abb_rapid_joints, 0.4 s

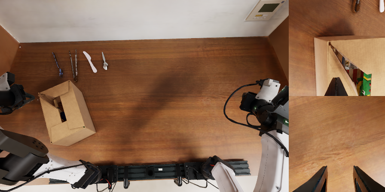R joints -35 62 50 -34 -12 -11, 281 -403 206, 66 -22 -71, -33 -95 -1, 30. L joints 47 106 104 -80 25 20, 306 480 203, 37 -21 -90, 37 -86 35, 0. Camera 67 31 793, 36 -2 -93, -3 -100 0
T_ROB_R: MoveAbsJ [-35.0,62.3,50.1,-34.1,-11.6,-11.4], vmax, fine, tool0;
T_ROB_R: g_MoveTo 30.3;
T_ROB_L: MoveAbsJ [47.0,106.5,103.7,-79.6,25.1,20.1], vmax, fine, tool0;
T_ROB_L: g_MoveTo 0.0;

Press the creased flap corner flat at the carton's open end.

T_ROB_R: g_MoveTo 30.0;
T_ROB_L: MoveAbsJ [41.8,102.0,95.7,-72.0,20.0,15.4], vmax, fine, tool0;
